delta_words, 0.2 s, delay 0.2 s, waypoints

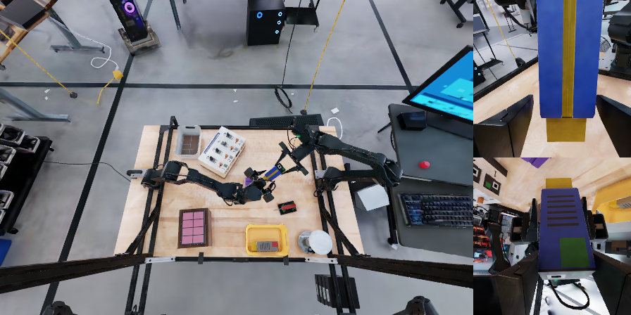R 201 828 311, -75 44 -49, 61 16 -78, 44. L 160 899 294, 74 25 62, 61 15 -78, 57. Camera 1054, 0 91 40, 100 0 0

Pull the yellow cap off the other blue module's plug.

R right 0 tipnear 1 close 14 L left 7 down 16 near 4 tipaway 3 cw 1 tipright 4 open 1
